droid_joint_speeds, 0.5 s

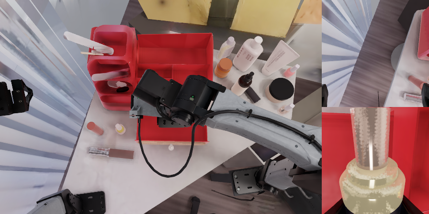R joints 56 99 94 -69 10 -28, 235 -17 178, 29 12 -95, 95 -14 27, 46. L joints 12 78 97 -83 6 12, 280 350 296, 46 -1 -89, -3 -100 0, 98. Camera 57 23 798, 28 -4 -96, -14 -99 0

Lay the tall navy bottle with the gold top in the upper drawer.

[0.03, 0.09, -0.12, 0.10, 0.06, 0.05, 1.00, 0.00, 0.00, 0.00, 0.00, 0.00, 0.00, 0.00]
